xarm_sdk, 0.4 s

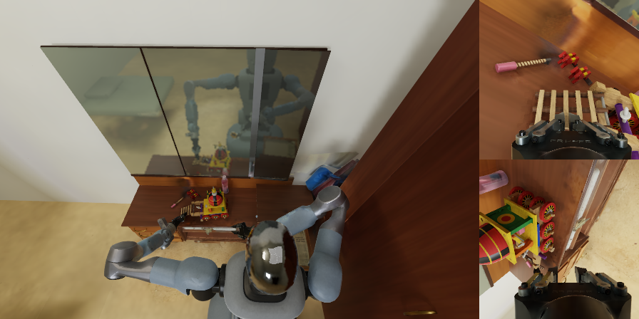R 324 138 179, 33 69 -65, -77 -20 -60, 26. L 480 490 46, 80 -19 -56, 13 -87 48, 8. Camera -124 76 1340, 66 2 -75, 3 -100 0
right.set_servo_cartesian([324.0, 138.0, 179.1, -137.0, 27.6, -52.1])
right.set_gripper_position(216)
left.set_servo_cartesian([480.0, 490.4, 45.7, 139.6, -42.3, 38.4])
left.set_gripper_position(63)

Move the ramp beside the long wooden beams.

right.set_servo_cartesian([323.9, 137.9, 179.0, -136.9, 27.5, -52.1])
right.set_gripper_position(220)
left.set_servo_cartesian([479.6, 495.7, 39.5, 139.4, -42.3, 38.5])
left.set_gripper_position(0)
